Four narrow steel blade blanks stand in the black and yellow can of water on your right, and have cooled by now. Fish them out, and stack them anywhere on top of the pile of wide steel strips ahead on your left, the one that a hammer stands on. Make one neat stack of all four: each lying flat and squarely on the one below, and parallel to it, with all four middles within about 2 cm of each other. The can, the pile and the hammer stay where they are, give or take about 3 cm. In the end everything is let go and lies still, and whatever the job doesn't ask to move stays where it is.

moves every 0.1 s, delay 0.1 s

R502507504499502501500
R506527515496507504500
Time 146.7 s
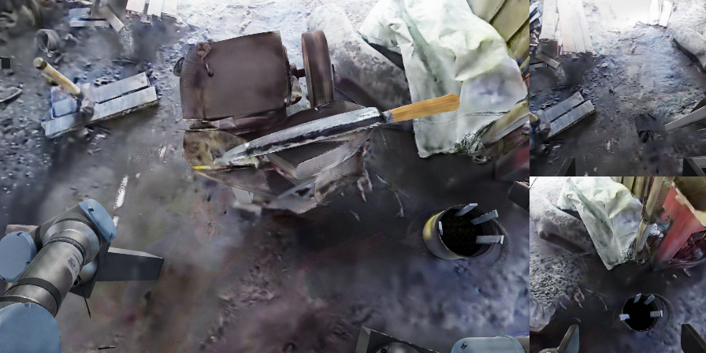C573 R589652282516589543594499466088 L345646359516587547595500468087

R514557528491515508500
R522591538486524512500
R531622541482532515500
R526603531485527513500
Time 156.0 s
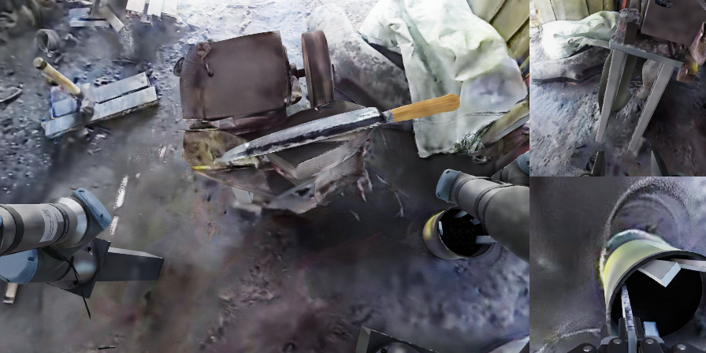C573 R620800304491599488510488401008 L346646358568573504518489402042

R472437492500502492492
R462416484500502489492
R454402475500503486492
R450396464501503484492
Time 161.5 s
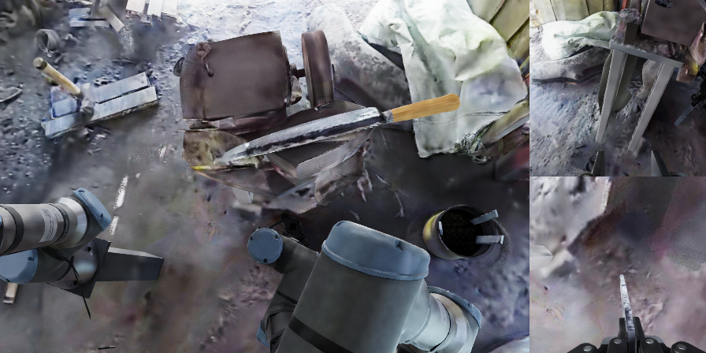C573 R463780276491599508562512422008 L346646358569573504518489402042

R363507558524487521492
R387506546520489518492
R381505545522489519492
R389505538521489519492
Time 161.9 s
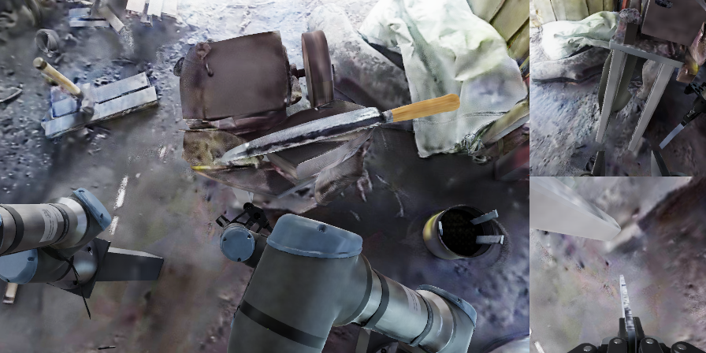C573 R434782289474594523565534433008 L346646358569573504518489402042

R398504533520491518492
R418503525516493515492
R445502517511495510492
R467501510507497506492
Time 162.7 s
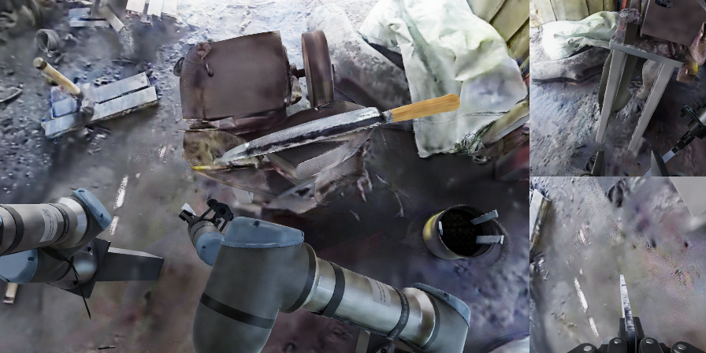C573 R404784298455581537563558448008 L346646358569573504518489402042

R499499502
hold
hold
hold
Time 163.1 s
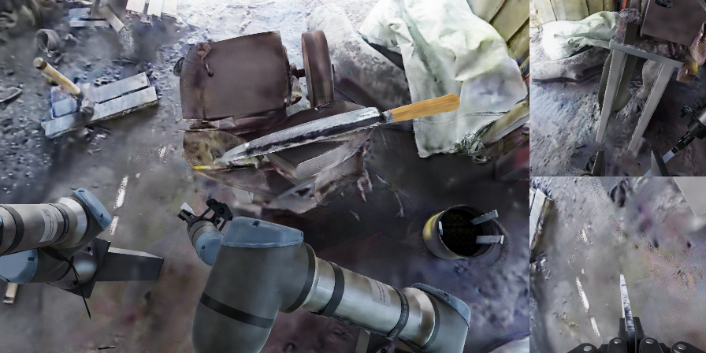C573 R404783299455581538563559449008 L346646358569573504518489402042

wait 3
L499503501500501499500
L497511506500502499500
L493526514500504499500
L490545523501507499500
L488566531501509498500
L489587537501512498500
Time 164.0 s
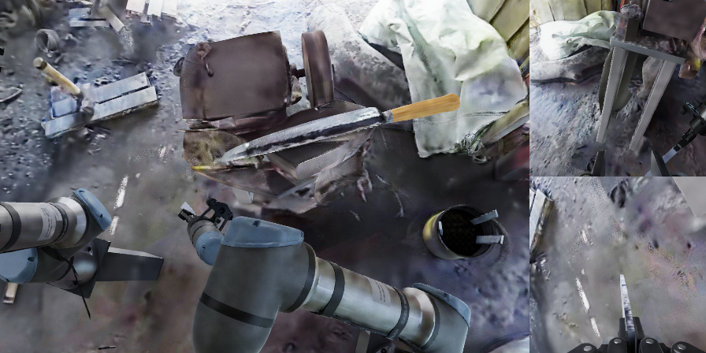C573 R404783299455581538563559449008 L345651361569572503515489402042

L492608539501515497500
L498628538501517497500
L501604528500514498500
L508616522500515497500
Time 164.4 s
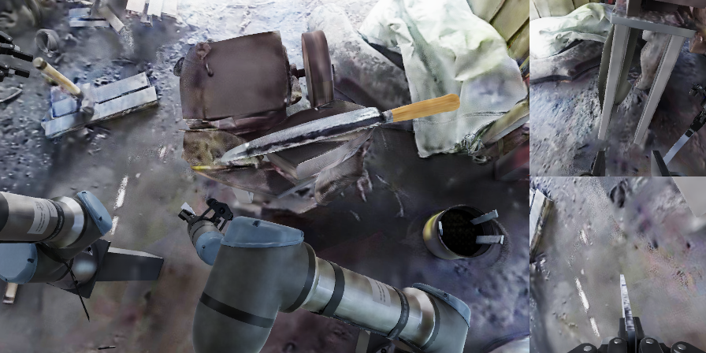C573 R404783299455581537563558449008 L342674371570571496504490401042

L517628514500516497500
L516604508500513497500
L524621500501515497500
L534632488501517496500
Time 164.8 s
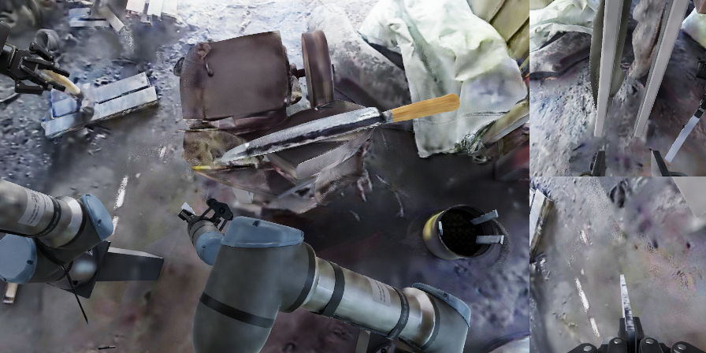C573 R404783299455581537563558449008 L345705376571569486490491401042

L529608487501514497500
L538620475501516496500
L546626460501517496500
L539601464500514497500
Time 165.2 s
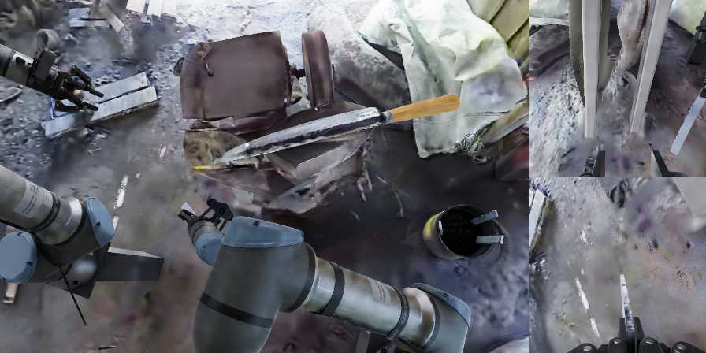C573 R404783299455581537563558449008 L352730373571567479479492403042

L546607449500516496500
L551607435500517495500
L541584445500514496500
L546586432500515496500
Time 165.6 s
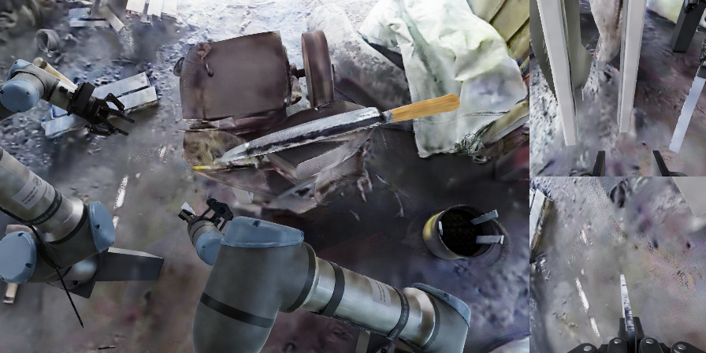C573 R404783299455581537563558449008 L363757362570565470466493406042

L548582421500516496500
L550580409500517495500
L540561425500513496500
L538554421500513496500
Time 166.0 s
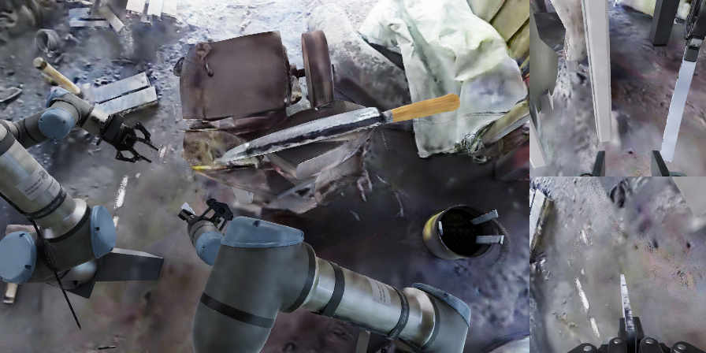C573 R404783299455581537563558449008 L374777345567563462454495411042

L534545421500512496500
L532540420500512496500
L529533424500512496500
L524525434500510497500
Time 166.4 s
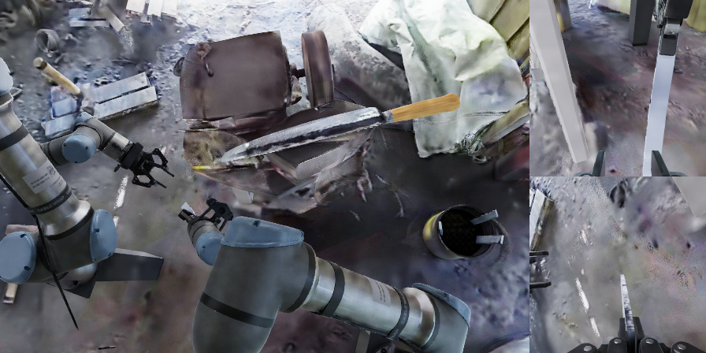C573 R404783299455581537563558449008 L382789327565561455445497416042

L517516450500508498500
L511510467500505498500
L506505480499503499500
L503503489
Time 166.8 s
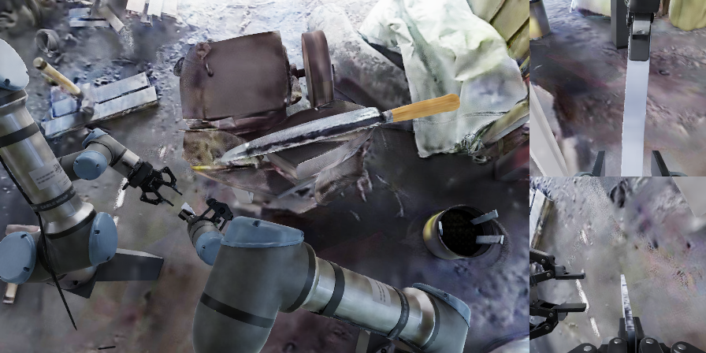C573 R404783299455581537563559449008 L387793314563560451440498420042

L502501493
L501500496
L501500497
L500500497
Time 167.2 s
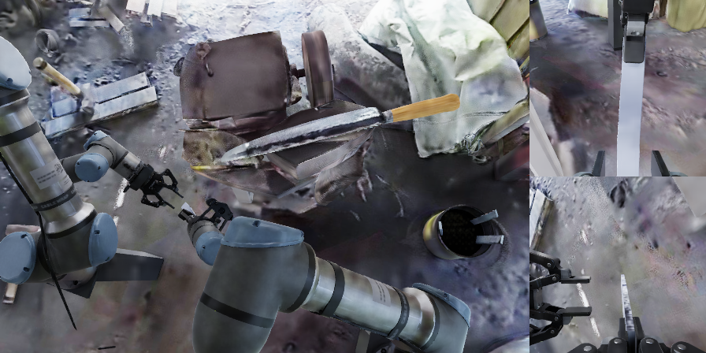C573 R404783299455581537563559449008 L387794313563559450439498421042

hold
hold
hold
hold
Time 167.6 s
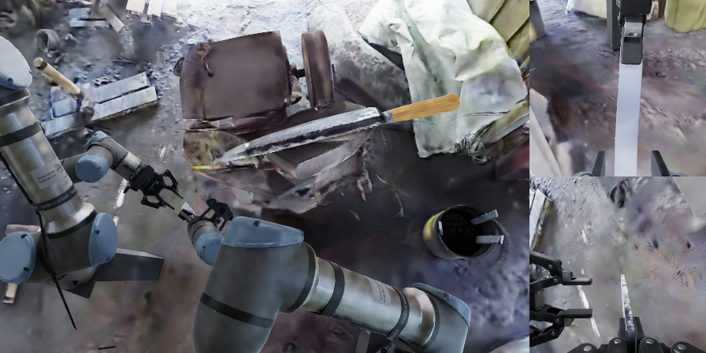C573 R404783299455581537563559449008 L387794312563559449439498421042

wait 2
L504504498
L507507495501500499500
L511510491
L514512489
L515514487501501499500
